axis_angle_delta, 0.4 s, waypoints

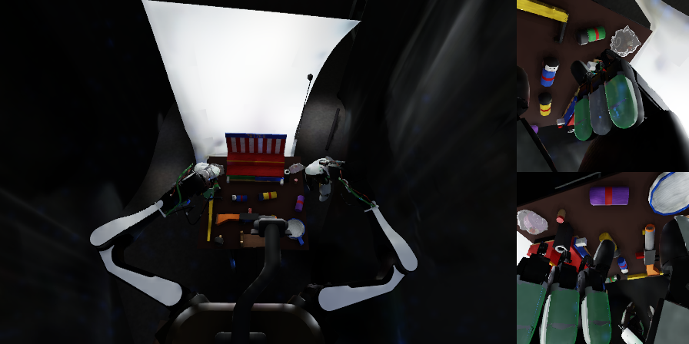R 403 -259 180, -53 45 -72, -83 -42 36, 53, tips 45 109 70, 47 33 76, 21 76 6, 35 74 -11, 48 72 -25. L 419 175 143, -25 -32 -91, 96 1 -27, 49, tips 31 -107 74, 31 -32 78, 20 -73 13, 36 -71 1, 49 -73 -16. Camera -101 -20 1123, 54 0 -84, 0 -100 1

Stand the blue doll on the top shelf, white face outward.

right position: 0.0 0.0 0.0; rotation: 0.87 0.47 0.12 0.1; gripper: 5.0; thumb: 0.0 0.1 0.0; index: 0.0 -0.1 0.0
left position: 5.1 -11.2 -8.3; rotation: -0.67 -0.72 -0.16 21.8; gripper: 4.6; thumb: 0.0 0.0 0.0; index: 0.0 0.0 0.0
